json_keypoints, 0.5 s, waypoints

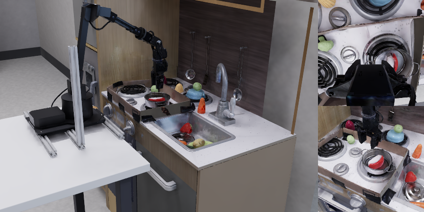R 322 15 85, 1 0 -100, -20 -98 0, 39. Camera -386 -1137 558, 49 78 -39, 85 -53 0
{"arm": {"points": [319.9, 15.3, 205.3, 327.5, 43.7, 85.3, 315.8, -13.8, 85.3]}}

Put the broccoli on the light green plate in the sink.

{"arm": {"points": [374.3, 121.4, 183.9, 372.6, 149.3, 63.7, 377.1, 91.8, 64.2]}}
